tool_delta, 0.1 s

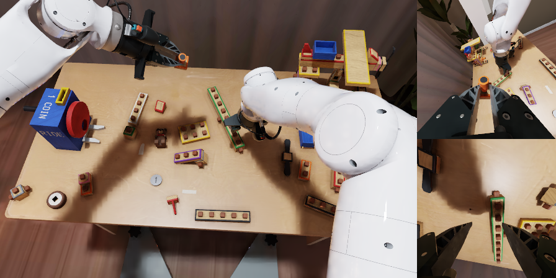R 111 758 443, -7 98 21, -96 -1 -27, 59. L -72 496 479, 74 64 19, -16 44 -88, 14. Camera 829, 0 88 47, 100 0 0

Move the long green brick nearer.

R493508502499499496501 L500500500500500500486
